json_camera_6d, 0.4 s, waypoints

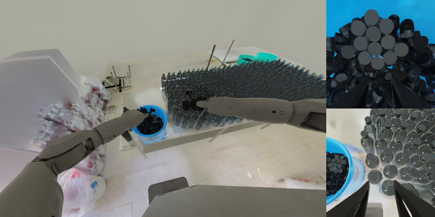R 180 -24 716, -12 1 99, 98 -16 12, 44. L -125 124 881, 14 43 89, 86 39 -32, 35. Base. Head -11 50. Camera 853, -1 -63 -77
{"right": {"position": [0.180, -0.024, 0.716], "rotation": [-0.157, -0.988, -0.005, 0.980, -0.156, 0.122], "gripper": 0.044}, "left": {"position": [-0.125, 0.124, 0.881], "rotation": [0.484, -0.817, 0.313, 0.863, 0.387, -0.324], "gripper": 0.035}, "base": [0.000, 0.000, 0.000], "head": [-0.197, 0.881]}

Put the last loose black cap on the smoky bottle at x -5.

{"right": {"position": [0.180, -0.024, 0.716], "rotation": [-0.158, -0.987, -0.005, 0.980, -0.157, 0.122], "gripper": 0.045}, "left": {"position": [-0.126, 0.125, 0.899], "rotation": [0.482, -0.822, 0.304, 0.864, 0.388, -0.320], "gripper": 0.035}, "base": [0.000, 0.000, 0.000], "head": [-0.197, 0.882]}
